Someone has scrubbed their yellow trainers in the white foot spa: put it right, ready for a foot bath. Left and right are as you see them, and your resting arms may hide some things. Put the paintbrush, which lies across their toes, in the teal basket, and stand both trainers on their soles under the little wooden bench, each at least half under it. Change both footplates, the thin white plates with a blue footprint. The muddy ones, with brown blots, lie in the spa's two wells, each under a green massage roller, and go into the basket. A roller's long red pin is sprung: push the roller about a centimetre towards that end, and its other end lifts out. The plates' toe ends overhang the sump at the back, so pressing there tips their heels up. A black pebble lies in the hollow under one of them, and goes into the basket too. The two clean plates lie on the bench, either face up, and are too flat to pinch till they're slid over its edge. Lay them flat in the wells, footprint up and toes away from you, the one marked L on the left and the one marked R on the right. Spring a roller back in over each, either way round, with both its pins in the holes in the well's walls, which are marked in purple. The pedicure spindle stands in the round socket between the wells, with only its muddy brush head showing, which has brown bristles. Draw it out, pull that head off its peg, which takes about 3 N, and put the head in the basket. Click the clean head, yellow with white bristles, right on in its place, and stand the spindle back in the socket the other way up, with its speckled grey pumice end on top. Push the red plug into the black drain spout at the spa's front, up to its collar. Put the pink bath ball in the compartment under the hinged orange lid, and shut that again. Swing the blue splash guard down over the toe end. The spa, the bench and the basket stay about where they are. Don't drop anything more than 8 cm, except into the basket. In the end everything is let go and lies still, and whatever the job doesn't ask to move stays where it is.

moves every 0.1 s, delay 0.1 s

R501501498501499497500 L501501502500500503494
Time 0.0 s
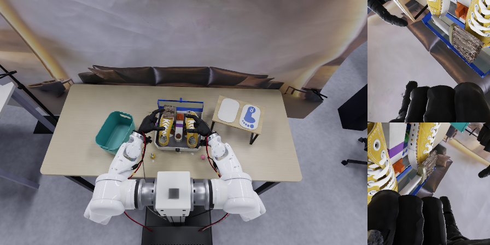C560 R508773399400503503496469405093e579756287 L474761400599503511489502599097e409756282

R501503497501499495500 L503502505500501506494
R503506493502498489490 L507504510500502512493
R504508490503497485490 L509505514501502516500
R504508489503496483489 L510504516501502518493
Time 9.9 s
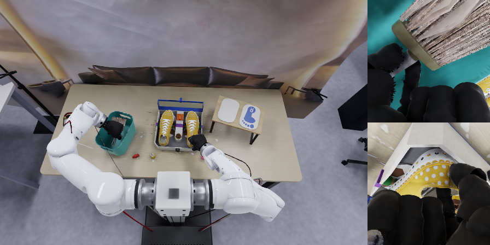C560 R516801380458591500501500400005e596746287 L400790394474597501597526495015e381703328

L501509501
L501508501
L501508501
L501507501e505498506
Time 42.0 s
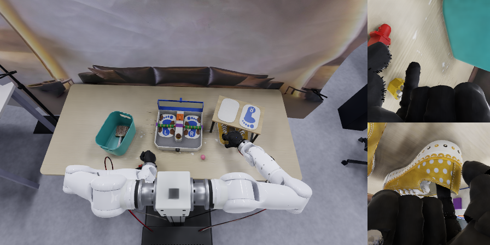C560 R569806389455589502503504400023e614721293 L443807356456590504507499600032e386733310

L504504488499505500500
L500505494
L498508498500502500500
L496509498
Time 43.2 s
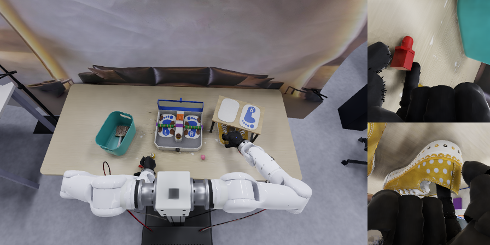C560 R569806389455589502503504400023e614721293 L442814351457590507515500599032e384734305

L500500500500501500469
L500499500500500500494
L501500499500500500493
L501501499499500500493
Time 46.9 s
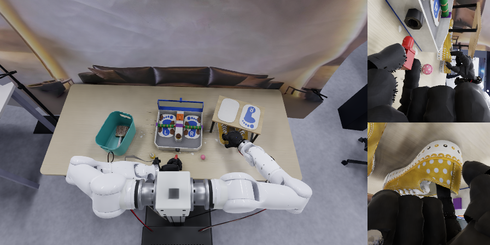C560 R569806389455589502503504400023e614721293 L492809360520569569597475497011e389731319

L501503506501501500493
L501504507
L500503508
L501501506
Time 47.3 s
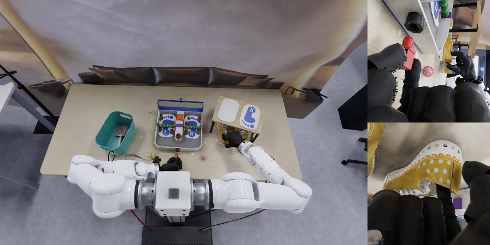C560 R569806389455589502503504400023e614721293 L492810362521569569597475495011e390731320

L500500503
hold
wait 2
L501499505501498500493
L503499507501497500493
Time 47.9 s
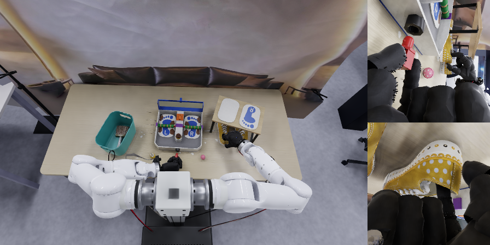C560 R569806389455589502503504400023e614721293 L492810363521568570597475496011e390731321

L504499507501497500493
L503500507
L501501507
L501501508
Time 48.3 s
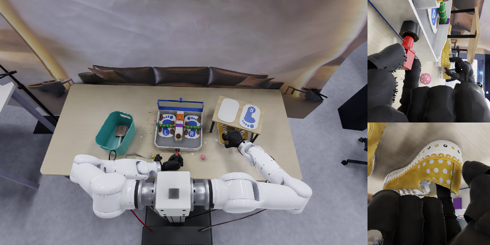C560 R569806389455589502503504400023e614721293 L493810366519568571597475498011e392732322

L501500509
L501499509
L500500506
L500500505
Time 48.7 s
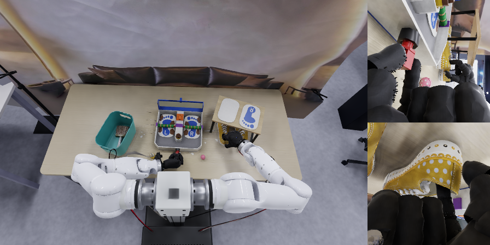C560 R569806389455589502503504400023e614721293 L494810369519568571597475498010e392732323

L500500507
L500500507
L500500507
L500500506
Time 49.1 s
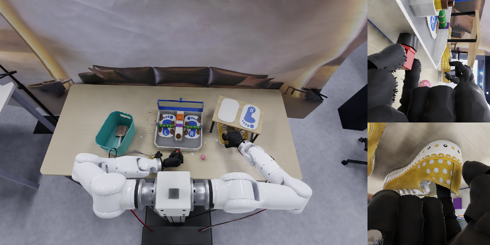C560 R569806389455589502503504400023e614721293 L494810371519568571597475498010e393732323

L500499505
L500499505
L499499505
L499499504
L499499504500498500522
L499499504500498500522
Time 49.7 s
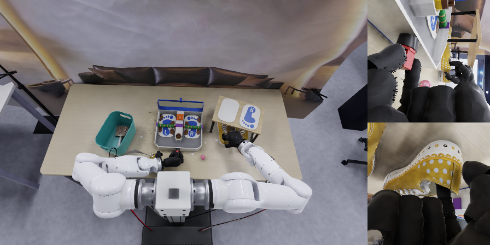C560 R569806389455589502503504400023e614721293 L494810371519568571597475498011e393732324

L499499504501499500515
hold
L500501498
L501501498
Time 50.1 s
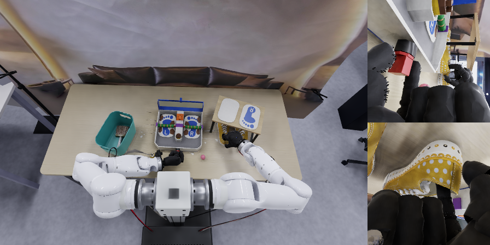C560 R569806389455589502503504400023e615721293 L494810373518567572597475499026e393732323

L501501498
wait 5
R500492499 L498496494
R500485498 L497493488
R497477499501500498500 L495486487498497499500
R493472499 L493479490497494499500
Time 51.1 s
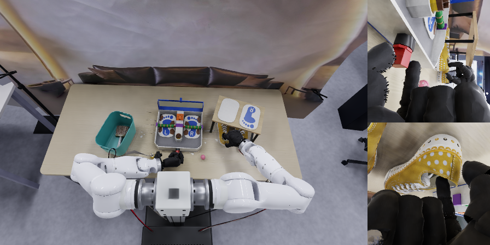C560 R569802389455589502503504400023e616718293 L493808370518567572597475500026e391731322

R479477503499500495506 L493478506496491498500
R470486507499501491506 L494479522496489497500
R463487509500500493500 L494480529497488497500
R463489510500501493506 L495481528497489497505
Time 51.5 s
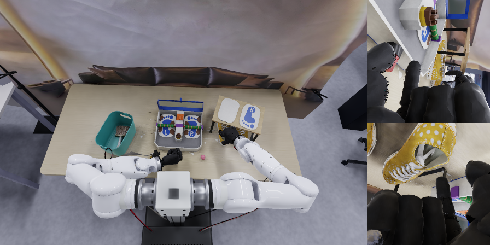C560 R561795390464593502501502400027e617716294 L490801373510571569595473514026e388728321

R463491512500501492506 L495481528496489497505
R459491512500501493500 L495480530496488497500
R474493509500500496500 L497486519499493499500
R475494510500500496500 L498487518499494499500
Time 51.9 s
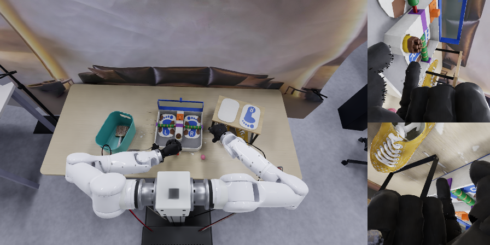C560 R548793394475597502499501400032e612725298 L487794383502575566591471530030e388727322

R473497515499502493500 L496487522496491498500
R462495517500501493500 L496481528496488497500
R476495512501500496500 L499487517498493498500e502503500
R479500515500500497506 L499489515498494497505e502504499
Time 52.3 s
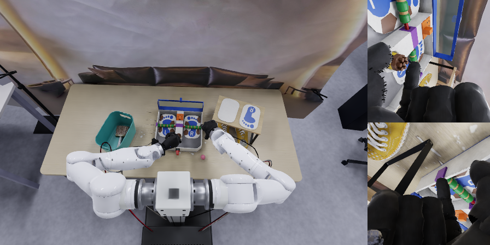C560 R537792398485599501498501400032e605734305 L485790392495578563585470543030e388727323

R478504521499502494506 L496491518496491497505
R469503525500501494500 L495488524496489497500
R473505527500501494500 L496489523495489497500
R476508529499501495500 L495491522495488497500
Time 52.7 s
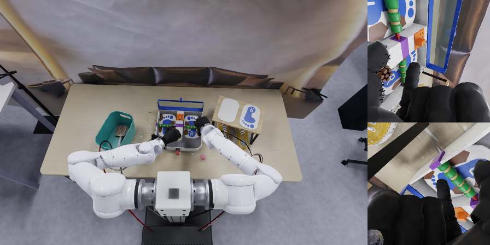C560 R528794406493600501496500400037e595740314 L483787398491582557577470556033e390728324

R479508528499501495500 L496492520495489497500
R484506522500501496500 L496494520493488495500
R487505517500500497500 L494495523492486494500
R493503510 L494498522492485494500
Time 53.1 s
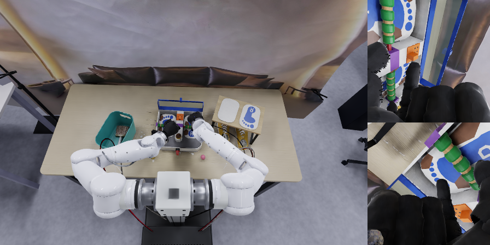C560 R520797415499600500495500400037e584744323 L481785406487588546565472571034e393729326

R498501504 L494501520491485494500
L494505515490485494500
L494507514491485494500
L495510511490485493500
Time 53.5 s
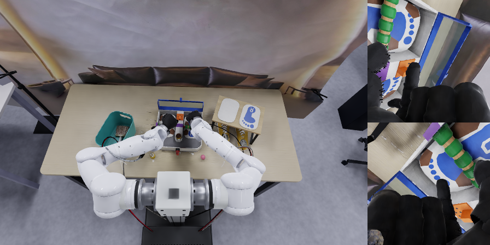C560 R519797417500600500495500400037e582744325 L478787413486594531545478587034e398732329

L495512510490486493500
L494512510490486493500
L494511509491487494500
L496507507494491495500
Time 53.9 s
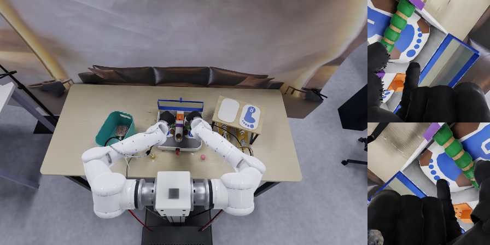C560 R519797417500600500495500400037e582744325 L475792416491599514525488596034e403735331

L497505505495493496500
L497505504495493497500
L498505505496494497500
L498505505496494497500
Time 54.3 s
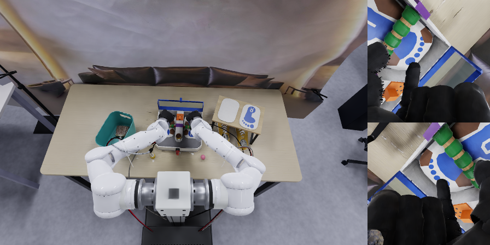C560 R519797417500600500495500400037e582744325 L474795418496600506514494599034e405736331

L498504503497495497500
L499503503497496497500
L498504503496496497500
L498501503498497499500
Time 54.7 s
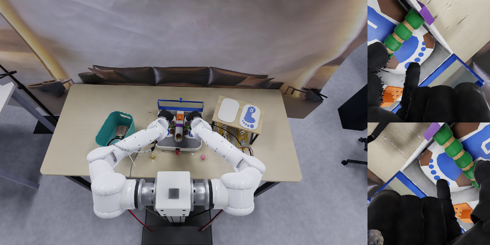C560 R519797417500600500495500400037e582744325 L473797419499600501507499600034e407737332

hold
Le502504498
Le502504497
hold
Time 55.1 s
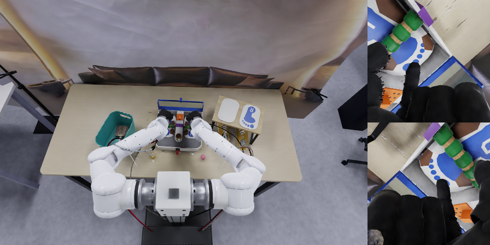C560 R519797417500600500495500400037e582744325 L473797420500600500506500600034e408738332

hold
hold
R499507499 L500508500
R498514498 L500515499
R498513497 L499513498
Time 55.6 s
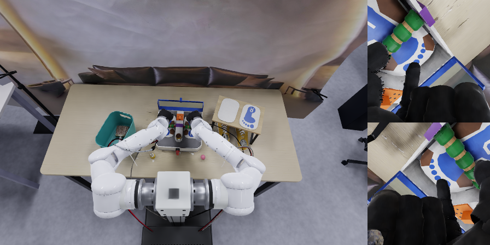C560 R519798417500600501495501400037e582744325 L473799420500600500506500600034e409738331

R498513497 L500511498
R498512498 L500510499
R498513497 L500512498
R498511498 L499510499
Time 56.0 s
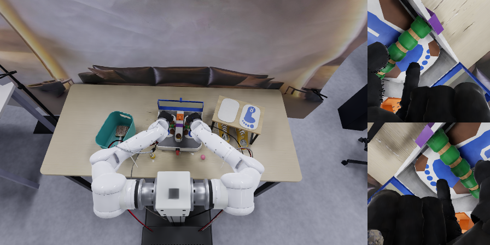C560 R519803417500600500495500400037e580745324 L473803419500600500505500600034e410740331

R498509498 L500509499
R498507498 L500507499500499500500
R498508498 L500507499
R499509498 L500507500
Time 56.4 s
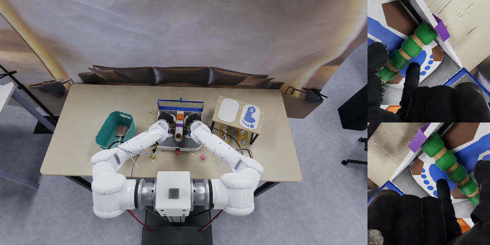C560 R519806417500600500495500400037e580746324 L473806419500600500505500600034e411741330

R499507498 L500506500
R498504498 L500503499
R498501499
R498501499500500500461 L500501499500500500465
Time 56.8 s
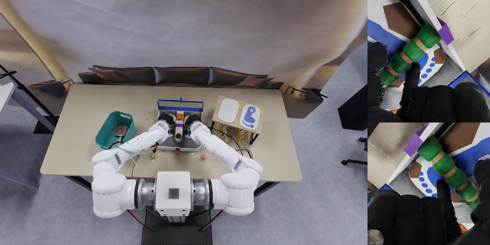C560 R519808417500600500495500400037e579746324 L473807419500600500504500600034e411741330

R498501499500500500461 L501501499500500500465
R499501499500501500483 L501501500500500500483
R499501498500501500483 L500501500500500500483
R499501499500500500483 L500501500500500500483
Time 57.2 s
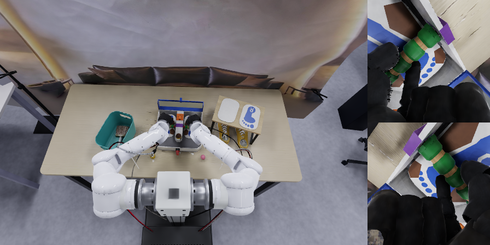C560 R518807417500600501495501400020e579747324 L473808419500600500504500600021e412741330

hold
L500500499
L500500499
L500500500
R498501499
R496501499
R493500500
R492500500
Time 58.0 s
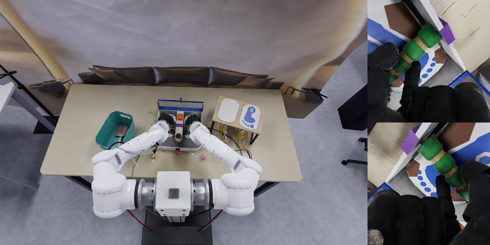C560 R517808417500600501495501400020e578747324 L473808419500600500504500600021e412741330

R495497500499500495490
R497494500499500490490
R496491501499500486490
R495489502499499484490
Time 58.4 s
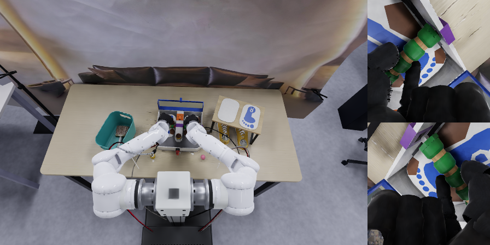C560 R517807416511599499494500400020e575746327 L473808419500600500504500600021e412741330

R498490502499499488490
R501492502500499493490
R506493502
R509493501
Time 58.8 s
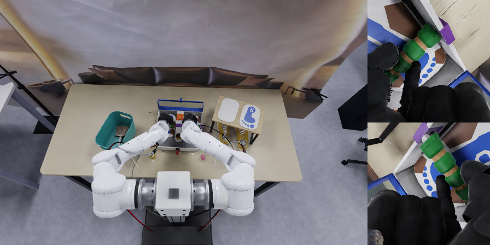C560 R517805416526597498495500400020e572745331 L473808419500600500504500600021e412741330

R508482501
R506472501
R505463492501501502490
R502458483502500505490
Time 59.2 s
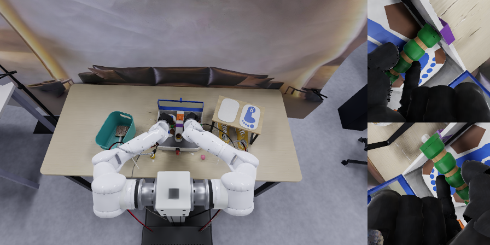C560 R520798414526596497495499400021e576743330 L473808419500600500504500600021e412741330

R501467474502500507490
R502478469502500507490
R501483467501500506490
R501489480500500503490
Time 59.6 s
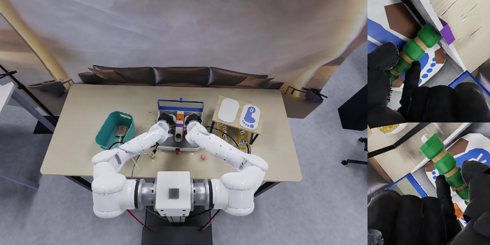C560 R520787403518598499495500400021e585742325 L473808419500600500504500600021e412741330

R499497480501500503490
R498503472501501504490
R497506464500500505490
R498504477
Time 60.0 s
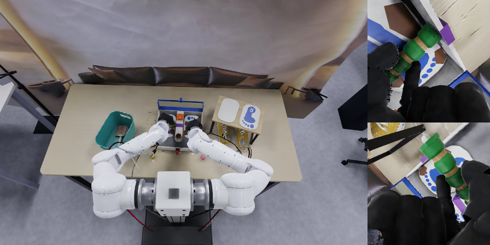C560 R520787393513599499495500400021e590742319 L473808419500600500504500600021e412741330

R498507479501500502490
R496510475502501503490
R494516466500500503490
R497510478
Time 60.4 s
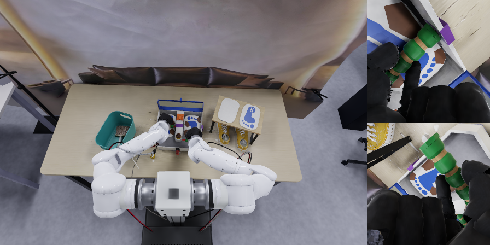C560 R519790383509600500495501400021e593743313 L473808419500600500504500600021e412741330

R497511479500500502490
R496513477501500503490
R494520468
R497512480
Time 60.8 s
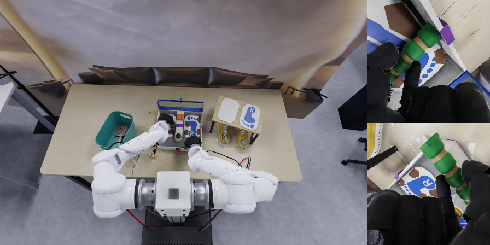C560 R517796373506600500495500400021e595744307 L473808419500600500504500600021e412741330

R497512479500500502490
R496514476501501503490
R495520467499500503490
R497512480
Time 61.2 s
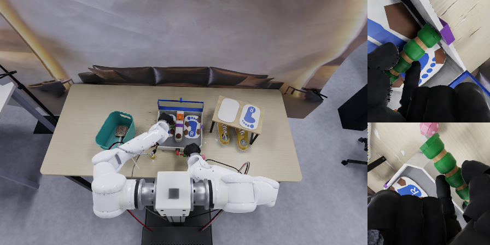C560 R515802363503600500495500400021e595745301 L473808419500600500504500600021e412741330

R499512484
R498512485501501501490
R497514481
R498511485500500501490
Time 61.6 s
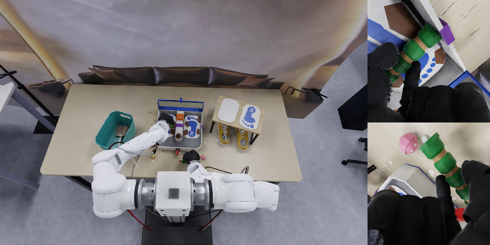C560 R514807355502600500495500400021e595746297 L473808419500600500504500600021e412741330

R498508490
R500507495e498503489
R500507499e497503490
R501507501
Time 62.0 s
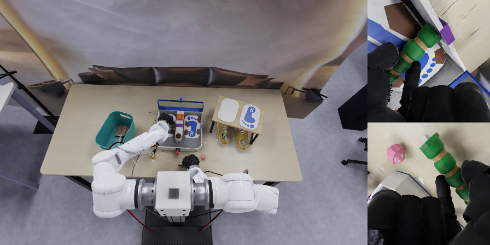C560 R514811351501600499496499400021e595747293 L473808419500600500504500600021e412741330

R501507502
R501505502
R501505502
R500505502
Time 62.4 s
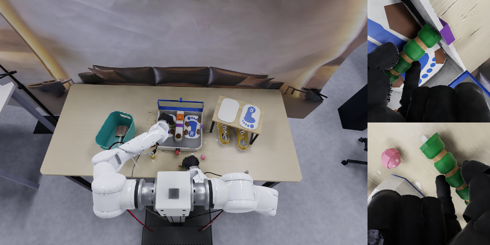C560 R514814351501600500496500400021e594747292 L473808419500600500504500600021e412741330

R501503502
Re499501495
R501500501500501501520e500500495
R501500501500501501520
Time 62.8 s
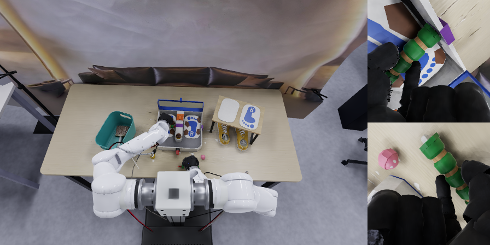C560 R513815351501600500496500400021e593748291 L473808419500600500504500600021e412741330

R501500501500500500515
R502499502
R502499503
R501499503
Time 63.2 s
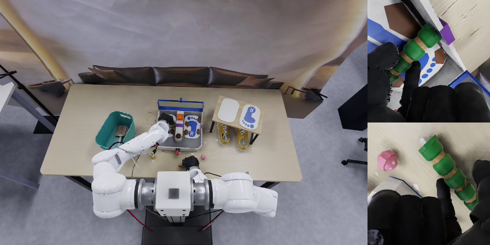C560 R514815351500600499496499400035e593748291 L473808419500600500504500600021e412741330

R500499502
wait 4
L502500499
L504500499
L506500499
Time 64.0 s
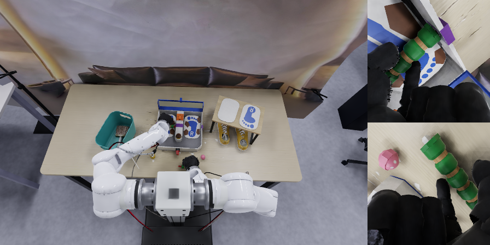C560 R514815351500600500496500400035e593748291 L473808419500600500504500600021e412741330

L508500499
L506497499501501506490
L504495499501501511490
L505493499501501514490
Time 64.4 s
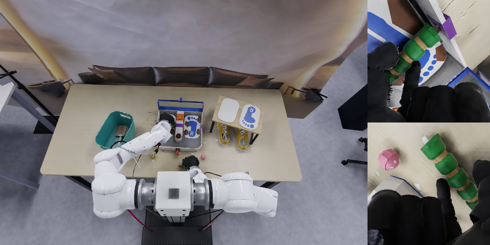C560 R514815351500600500496500400035e593748291 L474807419494600500504500600021e414741332

L505492499501501516490
L502493499501501512490
L499495499500501507490
L493496500500500504490
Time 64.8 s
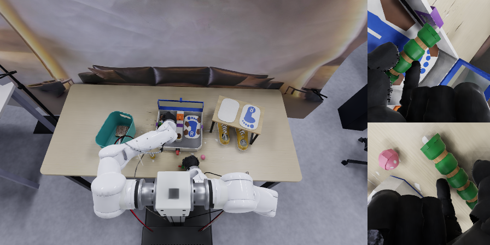C560 R514815351500600500496500400035e593748291 L475804419476597501504500600021e418739336

L491496500
L492486500
L495475500
L503468488501501497490
